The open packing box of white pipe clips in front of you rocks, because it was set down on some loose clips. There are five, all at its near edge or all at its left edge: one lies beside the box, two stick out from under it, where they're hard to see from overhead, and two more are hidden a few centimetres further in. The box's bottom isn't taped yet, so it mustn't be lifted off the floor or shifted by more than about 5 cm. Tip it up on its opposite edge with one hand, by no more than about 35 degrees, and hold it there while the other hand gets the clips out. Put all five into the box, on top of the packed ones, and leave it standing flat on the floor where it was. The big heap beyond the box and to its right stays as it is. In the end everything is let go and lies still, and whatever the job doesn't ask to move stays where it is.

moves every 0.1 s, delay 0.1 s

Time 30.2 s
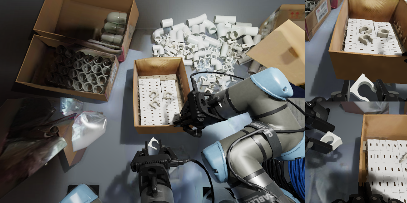C582 R520644252442577472491527596004 L500636239498583555599494513041

L495484567491499497490
L497506570492499499490
L499517569493500499490
L501533563495502502490
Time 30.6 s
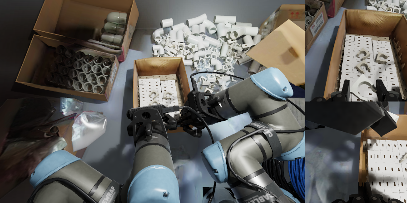C582 R520644252442577472491527596004 L499631260500588547599492515041

L501539560496502502490
L501548553498503504490
L501551549498503504490
L501551539499503504490
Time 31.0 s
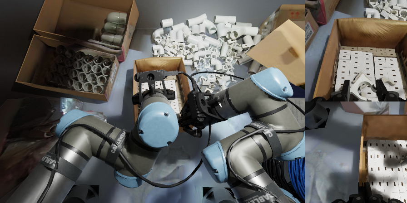C582 R520644252442577472491527596004 L500648285498591542599497512041

L501548533500503504490
L500541522500502503490
L500536517
L499525510
